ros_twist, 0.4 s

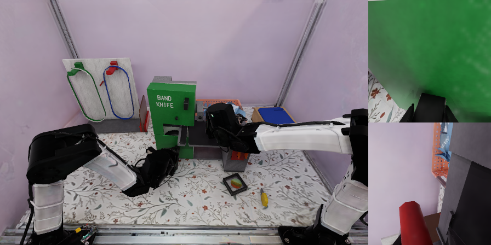R 378 -95 217, 95 12 -29, -29 -7 -96, 44. L 313 43 81, 88 -39 -26, 24 -10 97, 34. Camera -174 6 647, 77 1 -64, 0 -100 -1

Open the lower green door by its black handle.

right_twist: {linear: {x: -0.069, y: -0.015, z: 0.044}, angular: {x: -0.10, y: 0.01, z: 0.00}}
right_gripper: {position: 0.049}
left_twist: {linear: {x: -0.060, y: 0.100, z: -0.001}, angular: {x: 0.06, y: 0.08, z: -0.64}}
left_gripper: {position: 0.030}
